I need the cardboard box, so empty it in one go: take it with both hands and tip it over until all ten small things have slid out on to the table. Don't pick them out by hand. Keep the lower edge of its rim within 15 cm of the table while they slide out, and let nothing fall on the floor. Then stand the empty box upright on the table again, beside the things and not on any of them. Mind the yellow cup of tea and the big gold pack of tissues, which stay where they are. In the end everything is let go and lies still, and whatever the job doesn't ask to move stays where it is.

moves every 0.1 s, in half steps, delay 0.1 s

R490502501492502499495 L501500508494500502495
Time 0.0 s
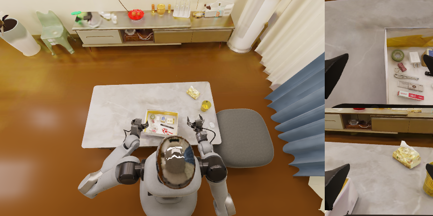C565 R559786368485527595599501515099e583762208 L451791362511561579599500486099e385751237

R480502505484502501495 L503502516488500501495
R463494511476504502493e511530545 L506498531484500503493e481504593
R455494513468506502495e509546569 L507502537478500504495e452466639
R445492514468504500493 L501500544477500508493
R447492514470504502495 L501504542477500506495
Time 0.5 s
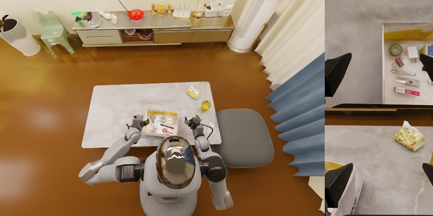C565 R553789369490548587599504509091e587767219 L454793366511573568599499486091e381750255

R449502512468500498493 L501506542478500504493e479448619
R453512509462502495500e638468729 L497508542479500507495e486442611
R457518509460502493494e576474720 L495510540479500507493
R461520509458504493500e524486694 L497512536479500507500
R465518513462504495493e484496659 L499514536480498505494
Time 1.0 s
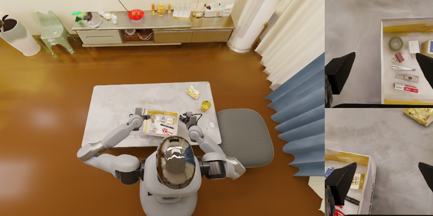C565 R542792370493573568600507503082e613764262 L456796374509586550599499485082e378738283

R465516517466504498495 L500516534478498504500
R471522514466506500493 L496520532479500507493e510432581
R481522517466506498495 L494518532481500507495
R497526518467506492493 L496522526480498505493
R487528513466506496495e492408608 L496522526480498505495e523426570
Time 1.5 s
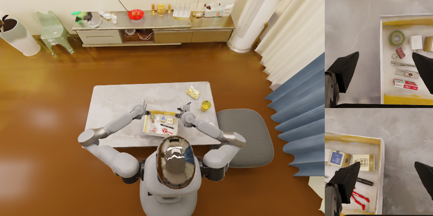C565 R533798371495591540600508496073e616749301 L457801379506594532599499484074e382725303

R493530514466506496494 L492522523480498505493e527416568
R491532511466508498500 L490522523481498507495
R495532510468508498494e472456558 L491522519484498505494
R499526510472506498495e476460548 L493520514486500503500e537428549
R501522510478504496500 L489514513490498505500e535432541
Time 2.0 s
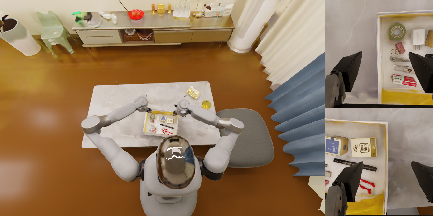C565 R530805372497599511599504489065e612734320 L458807382504599515599498484065e389709318

R502514506488502497500 L489506511496498504500
R502512502490502499500e494468522 L493506508496500502495
R500512500488504499500e494458526 L494510504492500501500e523468520
R506514506486504497500 L498512506492500501500e532458526
R502516502484502499500 L493510508494500504500
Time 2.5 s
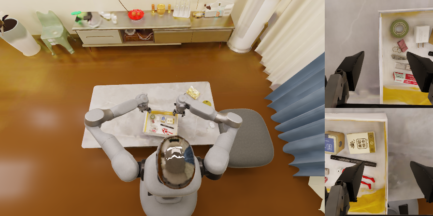C565 R530809373498600498599502486063e608728326 L458810383503600507599499484060e395698324

R502516502486502499500e484474523 L494510506494498504500
R502510504492502499500e493474518 L496504506
R506502504 L496500506e510484505
L498498502
hold
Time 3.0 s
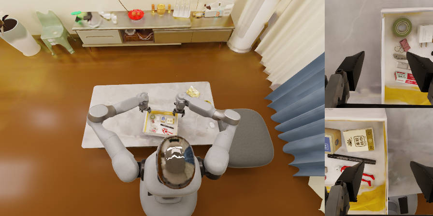C565 R530811373498600490599501485063e605724330 L457811384501600504599500485060e401692328

hold
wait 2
R496522500494500502492 L498522502494500500500
R494544500490500501492 L496544500488500501500
R498562498486502501484 L488558503488500505486
R502568496486502501488e473512512 L485558509490500505486
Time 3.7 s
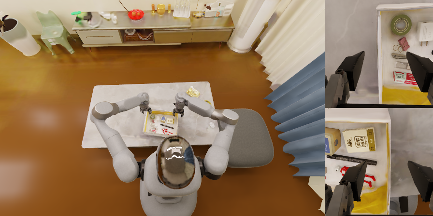C565 R529816373497599486599501485055e603726331 L458817383501600498599498485058e407690332

R504544500492502499492e485498511 L487534507494500504490
R506528500496502498488 L487520507498500504487
R500520504498500500490 L493518508500498502489
R500520500498500500485 L498520500498500500484
R502516498500500500490 L498514496498500500490
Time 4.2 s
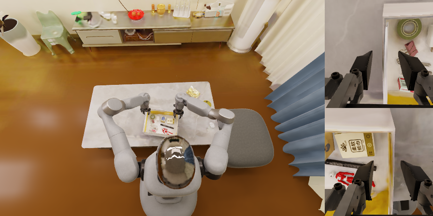C565 R529825373496598480599500485036e599727332 L457825384500600494599500485036e417688338

R500510498500500500466 L498508500500500500466
R500508496500500500470 L500508498500500500471
R500506496500500500481e500492504 L500506498500500500482
R498504498500502500494e500492504 L498504498e508496503
R498492498500502500494 L496494498e504486500
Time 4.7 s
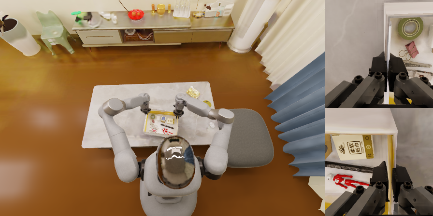C565 R530826373497598481599500485007e599727332 L457826384500600494599499485005e418689338

R496482498502500500494 L496482498504500502500
R498458502508500501494 L496462498508500501496
R499440508514502499495 L498448494512500499497
R499456510512500501495 L496466494508502499497
R497480508 L497492490
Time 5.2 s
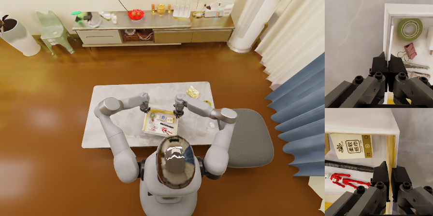C565 R529820372498599485599500485006e602724332 L457818385501600501599499486004e415682335

R499494508 L497506490
R499494508 L497504492
R499494508 L497504492
R499494508 L497504492
R499494508 L497504492
R499494508 L497504492
R499494508 L497504492
R499496508 L496504494
R499496508 L496504494
R500498506 L496504494
R500498506 L496504494
R508482523508498499495 L506490502506498500497
R517468539518496497495 L513474513514494499497
R522448558530494496495 L518454527526492498497
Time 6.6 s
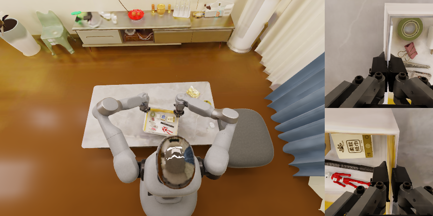C565 R530817374498599490599500486006e604722331 L458816386501600505599499486004e413680334

R519436566536492497495 L516444531534492496497
R513434565538490497495e529456494 L512442533536492497497e452488466
R509438563538492497495e525456494 L510446533536494497497e450502470
R506446559538492497494 L506454532536494497497
R502452554538492499494 L504458530536494499497
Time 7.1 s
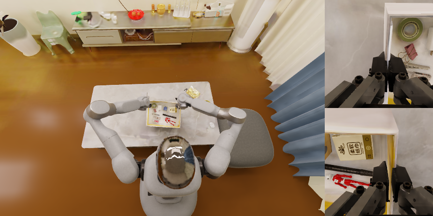C565 R535803391501597523600500493007e611714329 L461802397503593537600499494004e405676327

R498458552538494499494 L500464532536494499497
R496460552538494499494 L498468534536494499497
R492468550538494499494 L494474534536494501497e484524497
R490474549538494499494 L494482534536496501497e488534501
R489486545536494499494 L490492533534494498496
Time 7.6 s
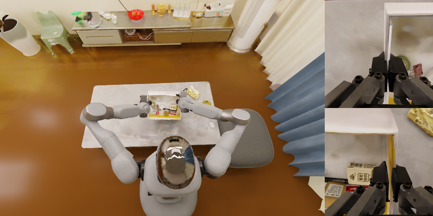C565 R535792407501583556600500498007e615713326 L462791408502574567600500498005e401678325

R487490547538496501494 L489496535536494499496
R487498545538496501494 L489502537536496501496
R487506545536496501494 L487506539536496501496
R485510545536494501494 L485510541534494500496e509572519
R487516545534494500494 L487514541534494502496e505588514
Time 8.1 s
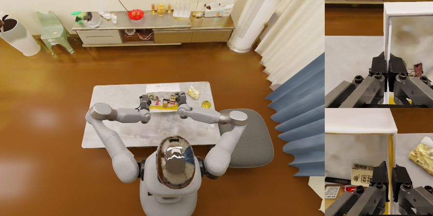C565 R534789421499559581600500501007e614719325 L460789419500547588600499501005e404688330

R487520539532496500494 L487520537532494500496
R487522535528496500494e476550498 L487520535530496500496
R488524531526496500494e476550496 L488518533528496502496e510580503
R488524529524496502494 L488516531526496502496e502586494
R488522525520496501494 L486516527522494500496
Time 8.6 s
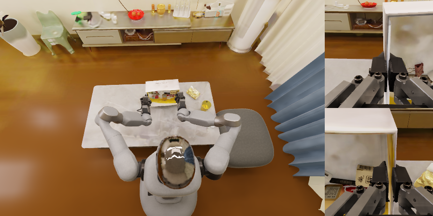C565 R532791431496536593600500504007e610727325 L459792426498523597600500503005e407706333

R490522521518496501494 L488514525520494501496
R491518515516498501494 L490508523518496501496e501566484
R489518511514498501494 L489508519514496499496e494566477
R489514509512496501494 L487504515512496499496
R491506507512496501494 L491496515512496501496
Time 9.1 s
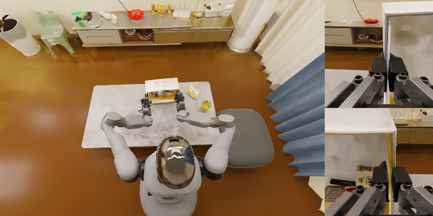C565 R531794438494519598600500506007e604734326 L458795431495506600600500505005e408724330

R492502505512498501494 L491492515514496501496
R492504505512498501494 L489492513514496501496e496548478
R490506503510496501494e489530489 L489494511512496501496e498548478
R490506503510496499494e491532485 L489494509512496499496
R492502503512498501494 L491490509514496499496
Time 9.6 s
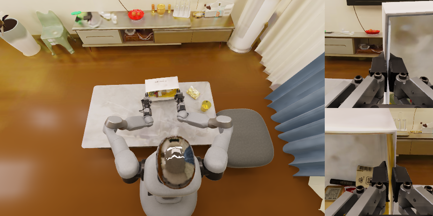C565 R531793441492508599600500508007e601738325 L458794433494495600600500506005e409734326

R494498504514498503494 L493488510516494501496
R496496500518496503494 L494486506520494501496
R496494498520496501494e486542477 L496484502522496502496e509572461
R493494487520496501494e488548471 L493484491522494500496e509570457
R495492482520496503494 L493480485522494500496
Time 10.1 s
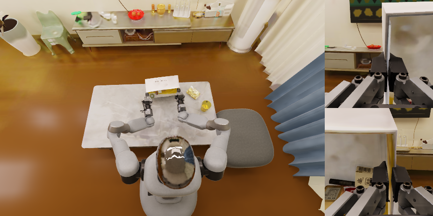C565 R532789442490492599600499510007e599745322 L459791433492479597600500508005e412746320

R496484474522496504494 L496474478522494500496
R496478466522496504494e498536470 L494470471522496502496
R495476454520496503495e505540458 L495466462522496502496
R498474446520498503495 L497464456522496502496
R496468440520498503495 L498458450522498502496e491534453
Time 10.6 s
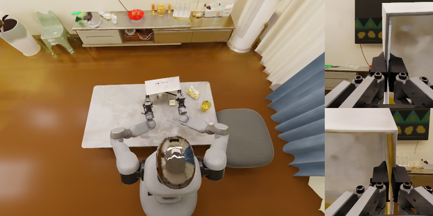C565 R533782435488472595599499512006e599753315 L460783425490459591599500511005e413757312

R495468433520498503495 L496456446520498501496e486538443
R491488453510498503495e507530460 L490478467510498499496
R493506479 L492496493
R492506493 L492496503
R492506493 L494496504
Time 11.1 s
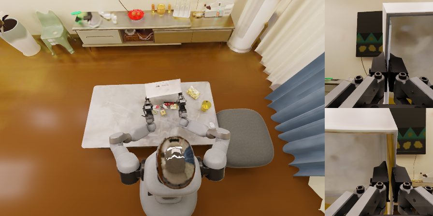C565 R534775427489461592599499512006e600757309 L461777416491450586599500511005e412762305

R493508491 L494496504
R493508491 L492496503
R490508493 L492498503
R490508493 L492498503
R490508493 L492498505
R492508493 L492498505
R493508491 L492498503
R492508493 L492498503
R492508493 L492498505
R492508493 L492498505
R492508493 L492498503
R492508493 L492498503
R492508493 L492498505
R492506495 L492496505
R492506495 L492496505
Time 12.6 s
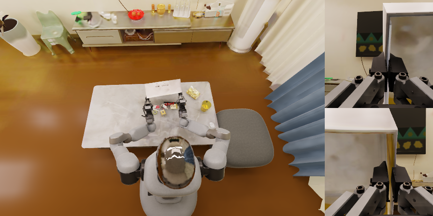C565 R534776426489461592599499512006e600757309 L461777416491450586599500511005e412762305

R494504496 L494496506
R494504496 L494496506
R491502491490496499495 L490494497492498499496
R489500487482496499495 L489492491484496497496
R483490481474494496495 L487486481474496494496e449496452
R484486479468496496494e556476470 L488484477468496494496e444496440
R480482472466494498494e552478468 L484486471465498491496
R484482469464496499494 L488486469465498491496
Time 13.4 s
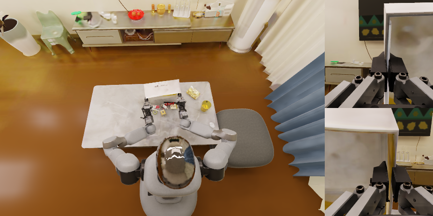C565 R531778423486484598599498514007e610752305 L458777412487470595599501514005e402760296

R484482467464498497494 L488486469467500492496e453480456
R482482467466500498494 L488488471467500492496e459484455
R483480465466500498494 L484488469465500491496
R485480465466498498494 L488488469465500491496
R485464465468500498495 L488472469467500492496
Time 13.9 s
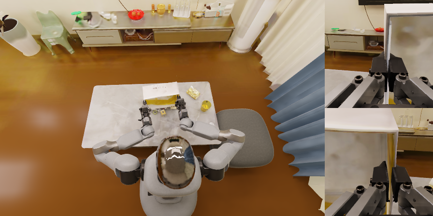C565 R529779414486519597599500514006e618745303 L456778403486505599599501514005e390754287

R487452465468500498494e505486508 L488460469466500494496
R485446463468500498495e499490512 L488454469468502494496e473472484
R487450461468502498495 L490460469468502494496e479478484
R487458459466502498495 L489470465466502494496
R487458459468502498495 L489470465468502496496
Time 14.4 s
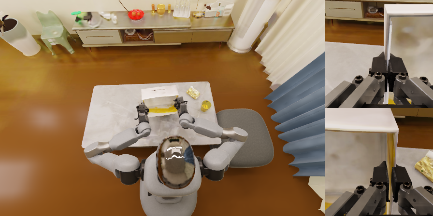C565 R527774403490551585599500512006e619742306 L453773394489538592599500512004e383746285

R487462459468502498495 L489474465468502496496
R489468459468502498495 L491480463466502496496
R491476457468502498495e486454551 L493486463466502496496
R493480457470502498495e501408562 L493492463466502496496
R495490458468502498495 L495504462466502496496
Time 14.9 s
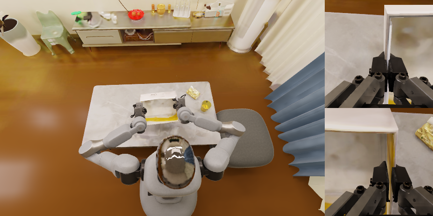C565 R525772390493577564600500510006e614735316 L451770383493566575600500510004e379738287

R497498458468502496495 L497510462466502496496e486452525
R499510458466504498495e499400540 L499522462464502495496e484434529
R501518458466504498495 L501528462464502497496
R503532460466504498495 L503544464464502497496
R503542462466502498495e489468517 L500552466464502497496
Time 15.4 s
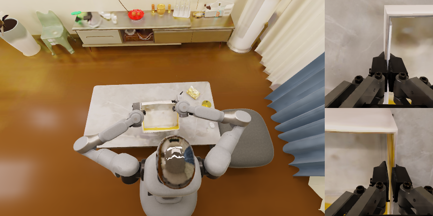C565 R525776376497593536600500507006e614714326 L451775371497587550600500507004e377727293

R502554470468502498495e489474515 L502564472464502497496e504472524
R503558480472504498495 L503566480468502498496e508480529
R503548486478504498495 L503556484474500498496
R503550492480502501495e489486511 L503558488478500498496
R504560494478502500495e485484513 L505568490476500498496
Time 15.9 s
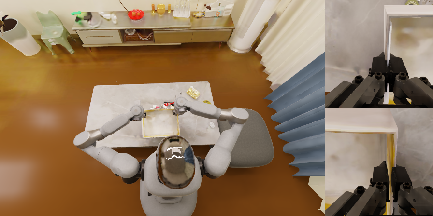C565 R526791367499599510600500505006e611712329 L452789365499597525600500505004e378723299

R509564493478504498495 L507576488474500498496e516492531
R506566498480504499495 L504576494478500498496e515486535
R502568502482502501495 L500576498480500501496
R502570504482504501495e473510516 L502576498480500501496
R504564504484504501495e473506516 L502572498482500499496
